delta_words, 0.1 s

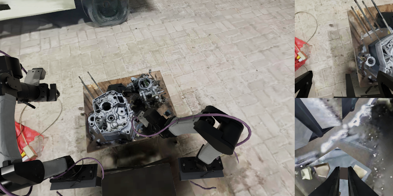R -20 851 334, -51 80 33, 55 0 84, 11. L -421 569 361, -4 89 46, 100 0 8, 90. Camera 872, 0 85 52, 100 0 0

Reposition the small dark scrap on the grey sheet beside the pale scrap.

R left 13 up 21 away 13 tipaway 3 tipleft 4 close 3 L right 0
